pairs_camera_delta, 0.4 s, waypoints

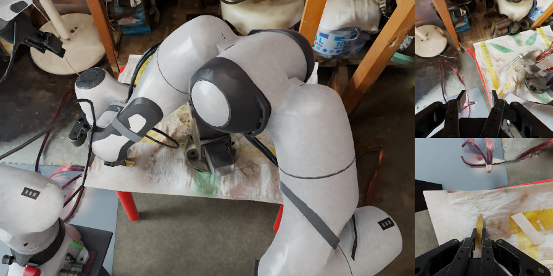R -249 64 1128, 2 55 83, 23 -81 54, 13. L -378 -214 935, 26 20 95, 91 27 -31, 54. Camera 993, 0 -55 -83

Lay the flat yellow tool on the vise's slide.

R: position x=+45 y=+9 z=-61 rotation rx=+0.1 ry=+5.9 rz=+10.2 grip=-13 | L: position x=+20 y=-22 z=+59 rotation rx=-4.7 ry=+10.6 rz=+5.1 grip=+3
